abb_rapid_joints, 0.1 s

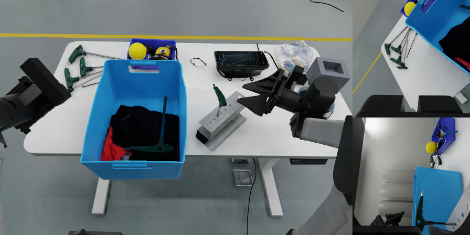R joints -12 108 55 55 -74 90, 405 -160 197, 47 88 1, 3 -1 -100, 60. L joints 27 66 71 -48 21 69, 297 376 247, 77 -2 -64, -51 -63 -60, 0. Camera -26 38 685, 58 -1 -82, 2 -100 2
T_ROB_R: MoveAbsJ [-12.4,108.1,55.1,54.5,-74.1,89.6], vmax, fine, tool0;
T_ROB_R: g_MoveTo 60.1;
T_ROB_L: MoveAbsJ [26.9,66.0,71.2,-48.2,21.4,69.5], vmax, fine, tool0;
T_ROB_L: g_MoveTo 0.0;

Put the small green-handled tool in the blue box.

T_ROB_R: MoveAbsJ [-9.2,111.4,55.3,52.7,-72.3,87.5], vmax, fine, tool0;
T_ROB_R: g_MoveTo 60.4;
